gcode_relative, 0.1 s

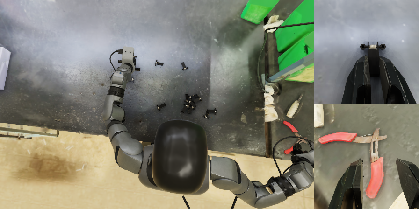R 116 -536 45, 55 -52 -65, -69 -72 -1, 39. L 446 238 10, 75 0 -66, -1 -100 0, 12. Camera 34 57 813, 24 4 -97, 13 -99 0

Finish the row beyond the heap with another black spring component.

T1 G91 G1 X0.0 Y0.0 Z0.0 A0.0 B0.0 C0.0 S40.2
T2 G91 G1 X0.0 Y0.0 Z0.0 A0.0 B0.0 C0.0 S0.0
